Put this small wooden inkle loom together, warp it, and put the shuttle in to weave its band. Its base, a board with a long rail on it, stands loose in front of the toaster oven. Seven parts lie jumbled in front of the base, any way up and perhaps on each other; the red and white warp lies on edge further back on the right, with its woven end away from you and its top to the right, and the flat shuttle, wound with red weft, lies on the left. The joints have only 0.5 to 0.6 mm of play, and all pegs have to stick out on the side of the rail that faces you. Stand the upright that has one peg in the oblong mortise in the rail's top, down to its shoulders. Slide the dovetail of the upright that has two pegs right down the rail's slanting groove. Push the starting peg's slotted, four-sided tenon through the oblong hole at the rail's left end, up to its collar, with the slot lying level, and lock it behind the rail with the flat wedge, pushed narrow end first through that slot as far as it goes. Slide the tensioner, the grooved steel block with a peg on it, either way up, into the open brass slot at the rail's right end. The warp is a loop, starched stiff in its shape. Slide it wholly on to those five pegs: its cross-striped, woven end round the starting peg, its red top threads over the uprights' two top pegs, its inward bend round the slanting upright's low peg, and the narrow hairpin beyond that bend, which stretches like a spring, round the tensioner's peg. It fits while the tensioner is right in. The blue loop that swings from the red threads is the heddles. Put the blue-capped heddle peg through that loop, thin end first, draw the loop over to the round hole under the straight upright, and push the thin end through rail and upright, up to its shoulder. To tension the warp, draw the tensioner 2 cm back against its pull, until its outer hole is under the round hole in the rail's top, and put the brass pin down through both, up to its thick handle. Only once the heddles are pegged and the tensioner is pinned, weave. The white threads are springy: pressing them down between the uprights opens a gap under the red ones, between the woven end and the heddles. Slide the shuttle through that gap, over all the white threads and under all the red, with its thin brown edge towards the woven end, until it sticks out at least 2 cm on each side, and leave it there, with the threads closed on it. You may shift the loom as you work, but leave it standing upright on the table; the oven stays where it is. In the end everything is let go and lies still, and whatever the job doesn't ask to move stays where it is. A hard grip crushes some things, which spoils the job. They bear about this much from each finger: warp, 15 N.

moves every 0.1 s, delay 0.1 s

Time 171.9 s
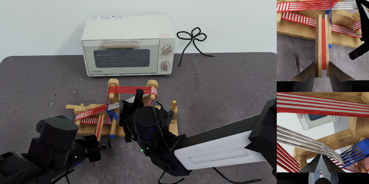C543 R484619360453511588476594475000 L466629329529565570592461497021

R501514500
R501511500
R501511500
R501512500
R500512500
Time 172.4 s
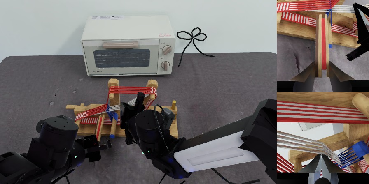C543 R484622360453511588476594475000 L466629329529565570592461497021

R500509500
R500507500
R500507500
R500507500
R500507500
R500506500
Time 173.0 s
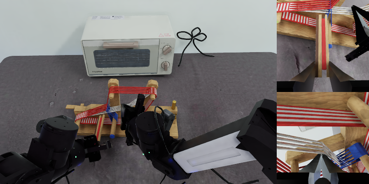C543 R484623360453511588476594475000 L466629329529565570592461497021

R500504500
R500503500
hold
L500500501
L500500503
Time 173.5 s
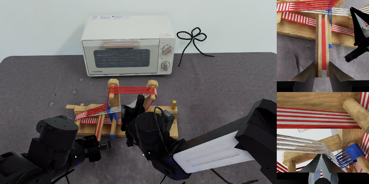C543 R484624360453512587477594474000 L466629329529565570592461497021

L500500505
L500500507501501501490
L501499508
L502499508
L502498508
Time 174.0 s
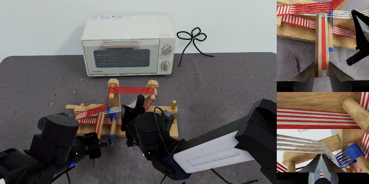C543 R484624360453512587477594474000 L466630332528565570593462497021

L502499508
L501499505
L501499505
L501499507
L501500507
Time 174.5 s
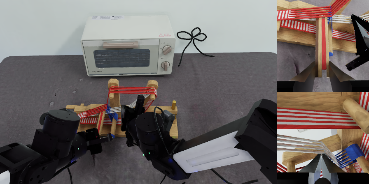C543 R484624360453512587477594474000 L466629335528565570593462497021

L501500506
L501500503
L501499502
hold
hold
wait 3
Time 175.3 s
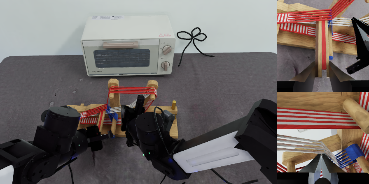C543 R484624360453512587477594474000 L466629336529565570593462497021

hold
L501500502
L501500503
L500500506
L500500508
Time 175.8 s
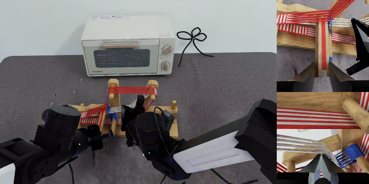C543 R484624360453512587477594474000 L467629337529565570593462497021

L501500511
L501499512
L501499515
L501500516
L501500511
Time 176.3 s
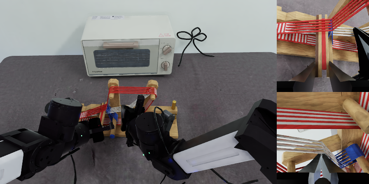C543 R484624360453512587477594474000 L467629344529565570593462497021

L501500509
L501500508
L501501508
L501500508
L501500506
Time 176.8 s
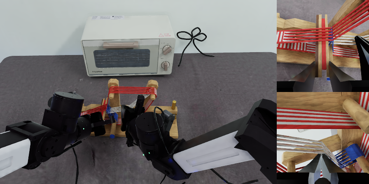C543 R484624360453512587477594474000 L467629348529565570593462497021

L501500506
L501501506
L500501505
L500501502
hold
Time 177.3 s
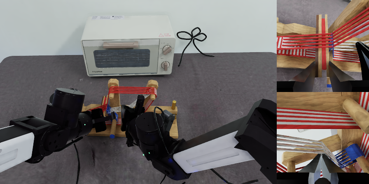C543 R484624360453512587477594474000 L467629351529565570593462497021

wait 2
R499497500
R499494500
R498489500
R497483500
R497479501
R497479501
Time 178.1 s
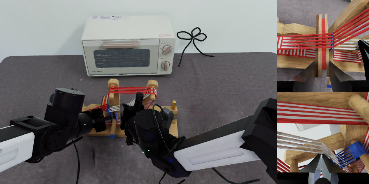C543 R484622360452514587479594473000 L467629351529565570593462497021

R500480496 L500501499499500500514
R502480490 L500501499499500500514
R508483480 L500500499500500500510
R512488474 L500499499
R514489471 L498496495
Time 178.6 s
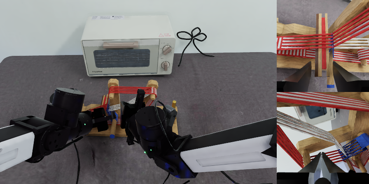C543 R485616355452515587480594473000 L467629351529565570593462497033

R514488471 L497493492
R512488478501501503500 L494489486
R509489484501501503500 L492486482
R505491492 L491485480
R502493497 L491487479
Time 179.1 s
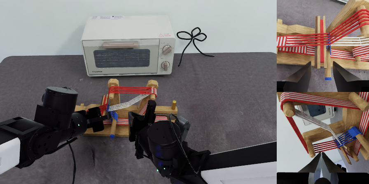C543 R491614344452515587480594473000 L465623346530564571592462496034

R501494500 L493492483
R501494500 L495496488
R501493500 L497500494
R501494500 L499502497
R500496500 L499502498
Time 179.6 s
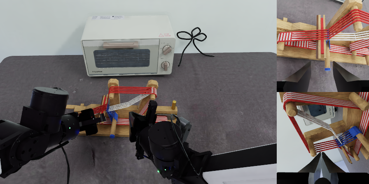C543 R491613344453514587478594473000 L463619341529564571592462496034

R500498500 L499501499
hold
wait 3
R500500500500500500530
R500500500500500500530
R500500500500500500519
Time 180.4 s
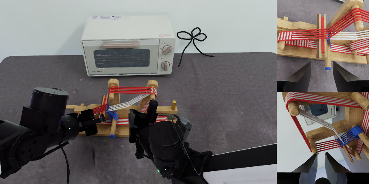C543 R491613344453513587478594474019 L463619340529565570592462496034

hold
hold
hold
hold
hold
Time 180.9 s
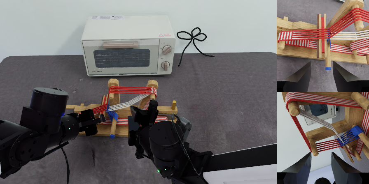C543 R491613344453513587478594474030 L463619340529565570592462496034

hold
hold
hold
hold
hold
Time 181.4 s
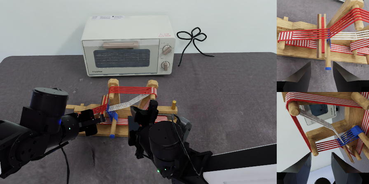C543 R491613344453513587478594474030 L463619340529565570592462496034

hold
hold
hold
hold
hold
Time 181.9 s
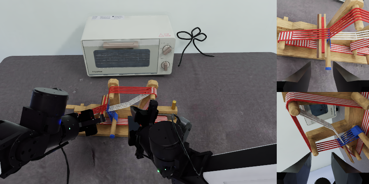C543 R491613344453513587478594474030 L463619340529565570592462496034

done
